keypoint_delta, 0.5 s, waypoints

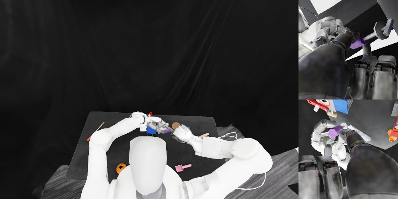R 152 950 500, -46 72 52, 42 69 -59, 30, tips -34 -74 201, -33 -112 199, -19 -75 100, -1 -79 94, 18 -86 82. L 114 988 523, 64 33 -70, 65 25 71, 16, tips -41 82 195, -41 108 195, -27 76 99, -7 78 93, 13 87 85. Camera 1209, 0 77 64, 100 0 0

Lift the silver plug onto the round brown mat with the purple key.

R482524517514518488493484516t503493497i502507497 L500500500490497488511505511t500500500i500501500
